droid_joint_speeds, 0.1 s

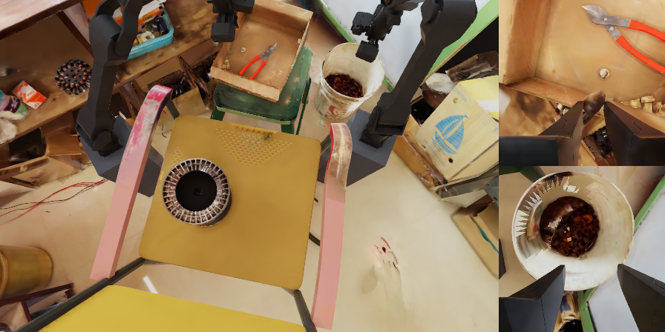R joints -68 112 59 -28 0 -70, 347 -444 34, 16 -2 -99, 88 -45 15, 45. L joints 10 130 122 -67 3 50, 322 11 185, 14 -24 -96, -97 15 -18, 16. Camera -294 -11 903, 25 -1 -97, -3 -100 0

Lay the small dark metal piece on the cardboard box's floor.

[0.00, 0.00, 0.00, 0.00, 0.00, 0.00, 0.48, -0.12, 0.49, 0.25, 0.27, 0.03, -0.41, 0.87]
